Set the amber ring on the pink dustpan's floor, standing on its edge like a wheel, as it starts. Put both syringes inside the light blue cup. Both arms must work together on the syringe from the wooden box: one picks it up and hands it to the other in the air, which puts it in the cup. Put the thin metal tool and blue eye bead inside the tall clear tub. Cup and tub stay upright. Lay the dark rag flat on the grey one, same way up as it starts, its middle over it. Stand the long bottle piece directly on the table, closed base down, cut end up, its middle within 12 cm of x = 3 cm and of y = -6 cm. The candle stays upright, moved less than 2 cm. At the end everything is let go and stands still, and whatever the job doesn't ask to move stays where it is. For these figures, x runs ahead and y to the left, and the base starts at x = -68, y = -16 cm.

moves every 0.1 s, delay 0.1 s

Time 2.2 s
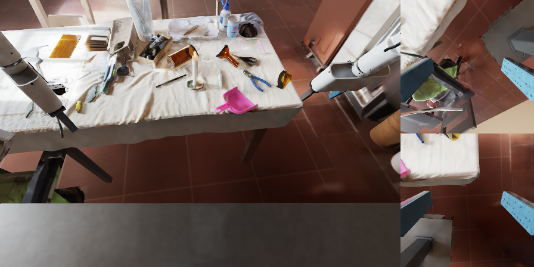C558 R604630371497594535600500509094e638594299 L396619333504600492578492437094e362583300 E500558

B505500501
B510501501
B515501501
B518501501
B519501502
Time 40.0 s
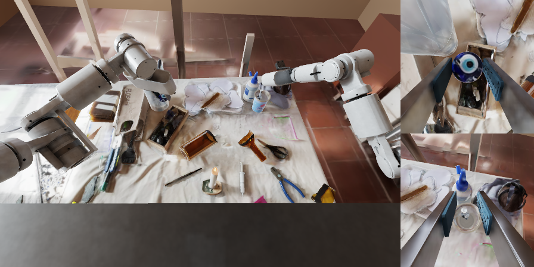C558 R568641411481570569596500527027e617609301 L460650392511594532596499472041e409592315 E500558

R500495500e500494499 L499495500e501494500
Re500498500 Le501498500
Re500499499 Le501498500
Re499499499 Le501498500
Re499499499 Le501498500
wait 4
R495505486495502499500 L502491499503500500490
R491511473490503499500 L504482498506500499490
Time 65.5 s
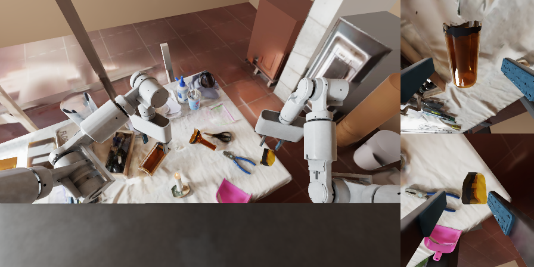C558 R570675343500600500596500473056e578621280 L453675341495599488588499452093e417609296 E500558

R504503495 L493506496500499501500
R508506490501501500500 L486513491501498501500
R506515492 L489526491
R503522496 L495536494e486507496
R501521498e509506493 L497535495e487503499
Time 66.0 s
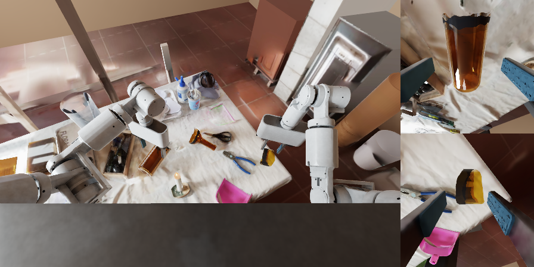C558 R572680340500600501596500472056e580623277 L450683339495599490589500454093e415613294 E500558

R501518499e509504495 L497532496
R501514500 L498526497
R500511500 L499519498
R500506500500500500493 L499509499500500500493
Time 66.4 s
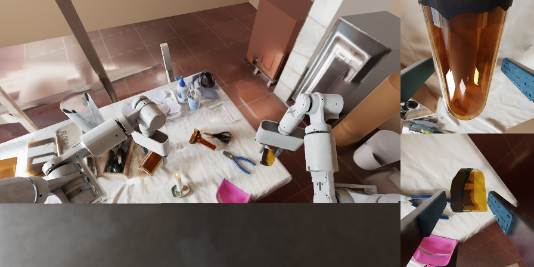C558 R572687340500600501596500472056e582625275 L449696338495599489589500454093e412614293 E500558

R500501500500500500493 L499502499499500500493e497498503
R500499500500500500487 L500500500500500500487e497497503
R500500500500500500487 L500499501500500500487
R500500500500500500487 L500499500500500500487
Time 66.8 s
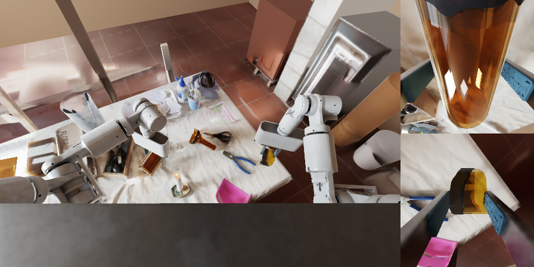C558 R572688340500600501596500472040e582625275 L448697338494599489589500454078e411614293 E500558

R500499500500500500487 L500500499500500500487
R500499500500500500487 L500500500500500500487
R500500500500500500487 L500499500500500500493
R500500500500500500487 L500499500500500500493
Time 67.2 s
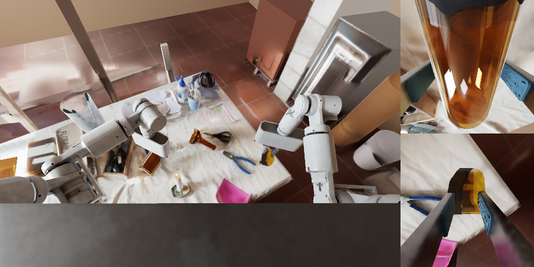C558 R572688340500600501596500472029e582625275 L449697338495599489589500454077e411614293 E500558

R500499500500500500493 L500500500500500500493
R500500500500500500493
R500500500500500500493
hold
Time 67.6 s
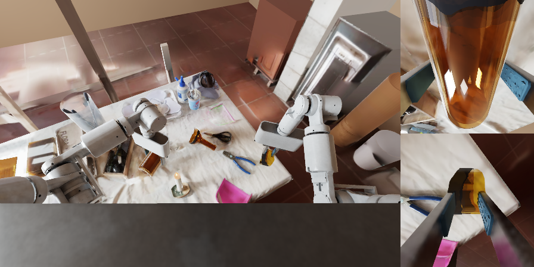C558 R572688340500600501596500472029e582625275 L449697338495599489589500454077e410614293 E500558

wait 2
R499489500 L499484497501500498490
R498479501 L498470494502501496490
R494472498501501499490 L502468492508505485490
R489467495502501498490 L506467491514508475490
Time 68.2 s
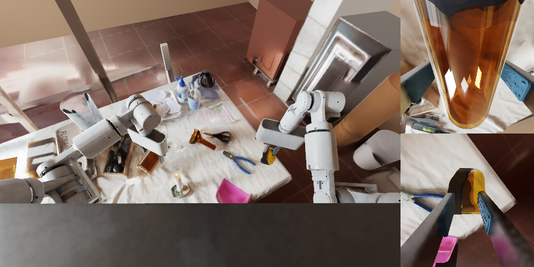C558 R572682339500600501596500471029e581625275 L449688337501600494587496452077e405617290 E500558

R481471486504503497490 L505475491515509472490
R475477478507505496490e492506483 L507483493515509471490e441519449
R470490469508505494490e493510472 L507486492516508470490e445515443
R468499466508505493490 L507485491517508470490
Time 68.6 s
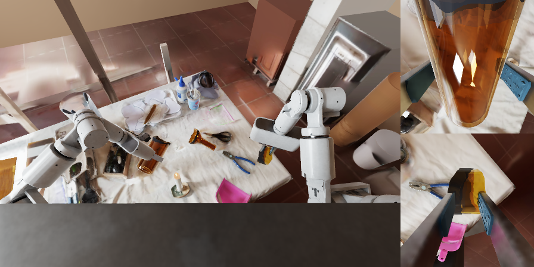C557 R562671332508599510593496464029e576625270 L454676335548586515570472434077e380626268 E500558

R466502465507505494490 L506487486518505472490
R466502465506504495490e493505474 L505489482520503473490
R465503465502501499490e501496481 L502494470523498477490e465484420
R466504466499497501490 L498500460524492480490e468477420
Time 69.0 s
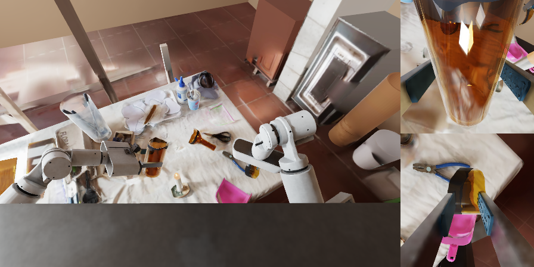C557 R549672319514597517590494458029e572628259 L456673329576557532554472421076e366629242 E500558

R468503468495496504490 L494507450524484487490
R469504471492494506490e499498501 L489514446523476492490
R474504475491494506490e505499509 L488516446518476495490e611496381
R480503481492493506490 L487511448521473495490e644489394
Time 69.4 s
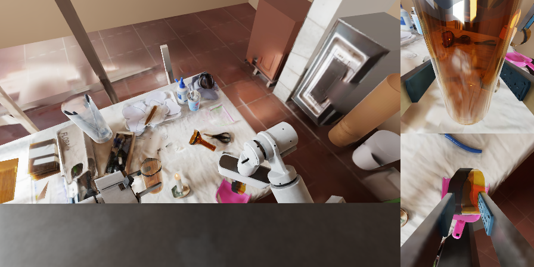C558 R538680307507599510593497464029e573632256 L458681314576531557563488423076e370628212 E500558

R485503486493495505490 L486506453520474495490e631483420
R489502489494496504490 L484501461518475495490e608481448
R494500495497498502490e507500508 L487497476512481496490e568485472
R498499499e509500509 L493496491504490497490e528492490
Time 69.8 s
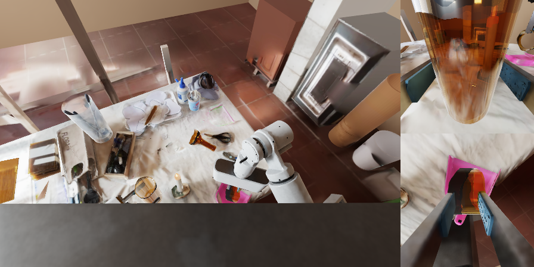C558 R532681301500600501595500470029e574632258 L455685300562515577578500438076e402627189 E500558

L498498499
hold
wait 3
R501510500 L500504499
R502520499 L499508498500501501490
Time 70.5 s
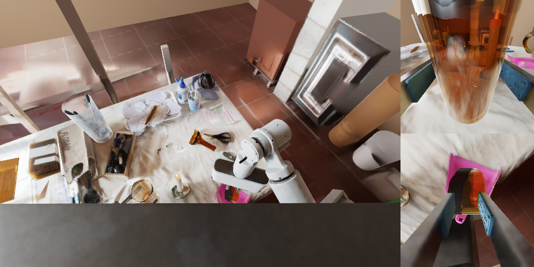C558 R532683302500600501596500470029e576632259 L454685298558513581581499442076e409625188 E500558

R502522499501500501490 L499508499
R501520500e516503502 L500508500
R501515499e514501507 L500508501
R501510500 L500507501e495504506
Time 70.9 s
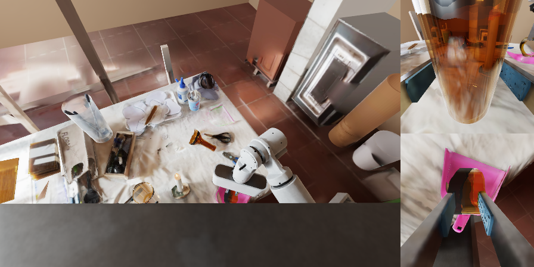C558 R533692301500600501595501470029e580634258 L453690298558514580581500441076e408627189 E500558

R500505501500500499532 L500503500501500500518e494502503
R500501500499500500532 L500500500500500500518
R500500500500500500523 L500499501500500500511
R500499500500500500509
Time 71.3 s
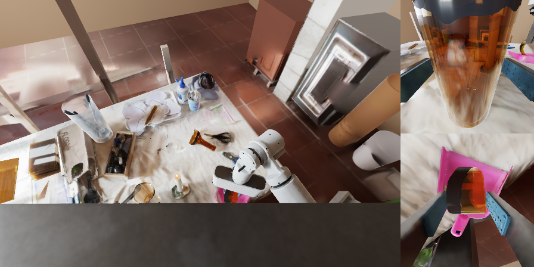C558 R533693301500600501596500470060e581634258 L454690299558512580581500441093e407627190 E500558

hold
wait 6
R500489500 L493498490
R500478500 L486496480
R499472501 L482496474
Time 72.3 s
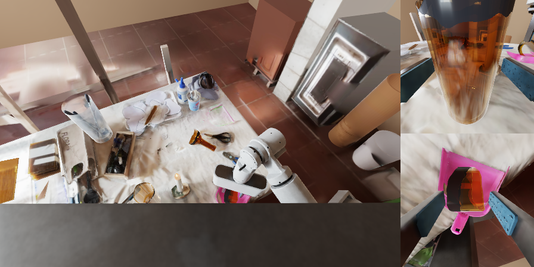C558 R533690301500600501596500470060e581634260 L452689296559512580581500441093e406626189 E500558

R499470501e500493519 L482495473
R500476501e503493519 L485496478
R500483500 L489497485
R500491500 L495498492
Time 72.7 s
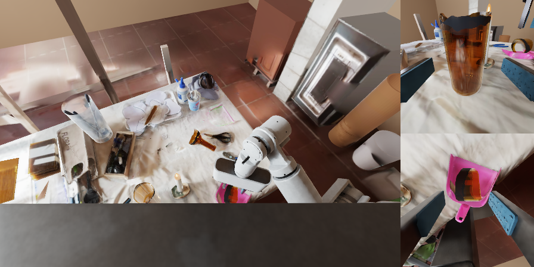C558 R533679301500600501596500470060e580631265 L445687286558512580581500441093e404622184 E500558

R500497501 L499499498
R500500500
hold
hold
